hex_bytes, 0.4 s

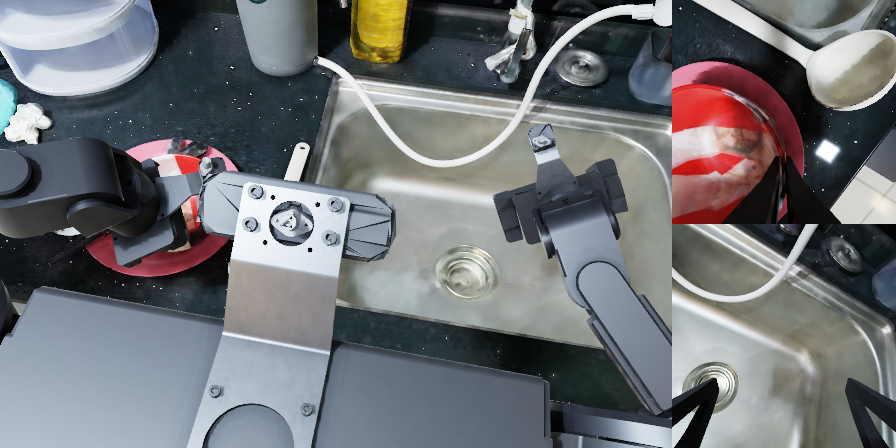R 286 627 454, 17 61 77, 91 -39 11, 99. L -183 578 354, 25 94 25, 33 16 -93, 5. Camera 660, 0 84 54, 100 0 0

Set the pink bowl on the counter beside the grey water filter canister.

80080080080080080000587C7BC6DE8047FB812FFF
